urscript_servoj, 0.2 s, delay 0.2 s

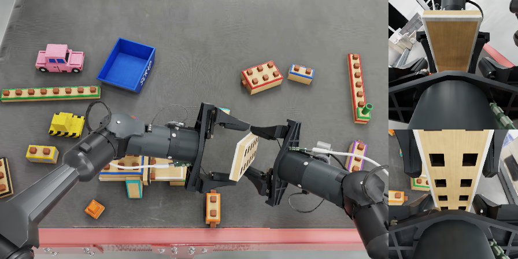R joints -3 63 -37 69 42 42, 288 -153 184, 60 62 -51, 75 -22 62, 63. L joints -31 102 -75 -86 56 -34, 270 -111 218, -5 -96 -26, -76 21 -61, 85. Camera -6 -4 840, 46 -5 -88, -4 -100 3
servoj([-0.0500, 1.0916, -0.6502, 1.2130, 0.7405, 0.7381]) # right
rq_move(67) # right
servoj([-0.5346, 1.7738, -1.3094, -1.4968, 0.9768, -0.5909]) # left
rq_move(2) # left

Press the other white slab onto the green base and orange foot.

servoj([-0.0573, 1.0923, -0.6513, 1.2315, 0.7673, 0.7310]) # right
rq_move(187) # right
servoj([-0.5620, 1.8021, -1.3412, -1.5170, 0.9559, -0.5832]) # left
rq_move(0) # left
